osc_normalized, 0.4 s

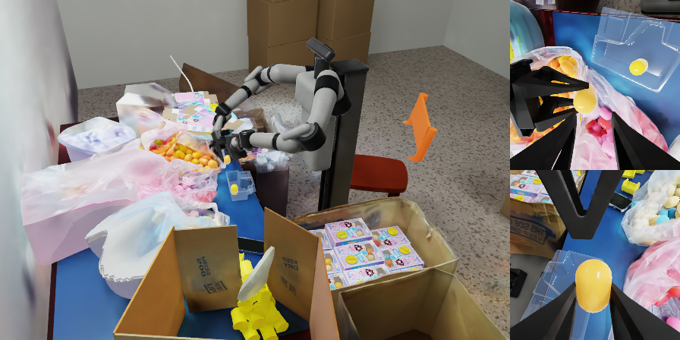R 368 -111 174, -6 81 -58, 100 8 1, 31. L 355 -59 217, 3 -56 -83, -5 83 -56, 36. Camera 856 1552 1296, -29 -77 -56, -94 35 0

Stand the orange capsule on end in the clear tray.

[-0.014, 0.046, 0.025, 0.024, -0.005, 0.010, 0.43, 0.000, -0.002, 0.008, -0.017, 0.002, 0.004, 0.21]
